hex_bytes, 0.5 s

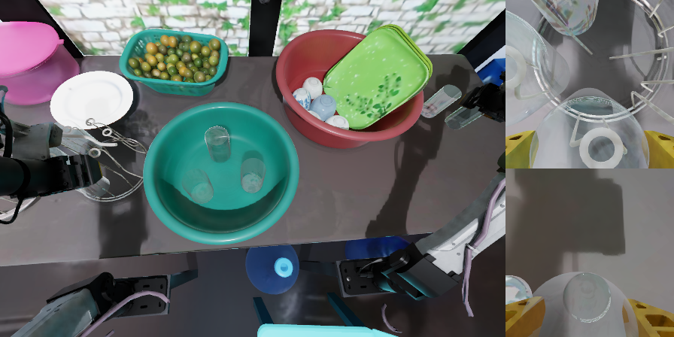R 724 488 432, 31 83 46, 83 0 -56, 52. L -364 425 159, -9 93 36, 96 -1 27, 69. Camera 570, 4 92 40, 100 -4 0

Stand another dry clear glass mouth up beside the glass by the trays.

80B8057FF8008008009357F07FE7FF800800800462
